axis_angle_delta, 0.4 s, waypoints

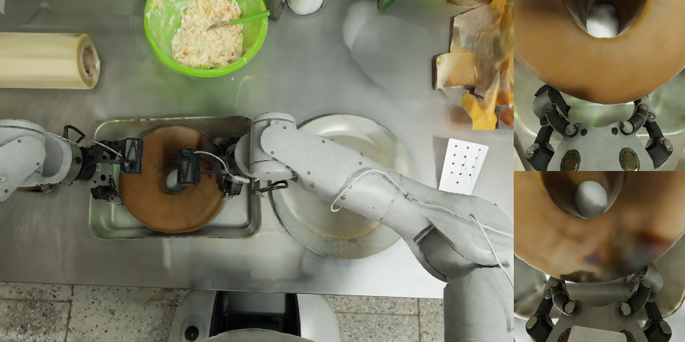R 388 98 26, -2 45 -89, 100 5 0, 119. L 371 299 25, 3 -45 -89, -100 -6 0, 120. Camera 244 14 822, 18 1 -98, 4 -100 0

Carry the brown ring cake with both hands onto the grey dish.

right position: -0.2 0.6 0.1; rotation: 0.44 0.14 0.88 0.3; gripper: 12.0
left position: 0.0 -0.3 0.0; rotation: -0.52 0.40 -0.76 0.1; gripper: 12.0
